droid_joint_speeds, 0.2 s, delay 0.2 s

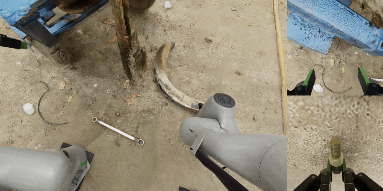R joints 9 3 6 -159 2 145 4, 298 -219 25, -27 -5 -96, 18 -98 0, 22. L joints 12 -50 24 -151 5 128 29, 348 521 391, 48 0 -88, 2 -100 1, 88. Camera 164 -6 838, 31 10 -95, 33 -95 0

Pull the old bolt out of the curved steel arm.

[0.00, 0.00, 0.00, -0.01, -0.01, 0.02, 0.00, 1.00, 0.00, 0.00, 0.00, 0.00, 0.00, 0.00, 0.00, 0.00]
